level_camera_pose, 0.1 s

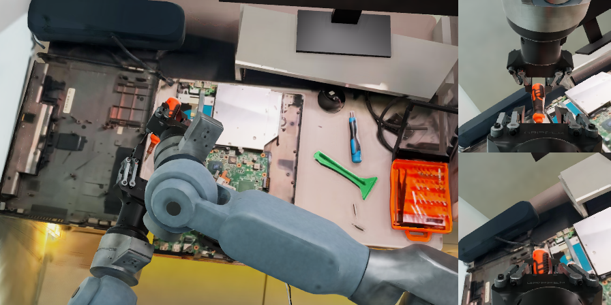R -101 944 410, -14 68 72, 83 47 -29, 25. L -121 940 341, 20 23 95, 83 47 -29, 49. Camera 1063, 0 94 33, 100 0 0
R475736352486568572583547471025 L470735335520523595583547471049

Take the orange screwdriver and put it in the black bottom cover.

R474736352486568572583547471000 L470735335520523595583547471048
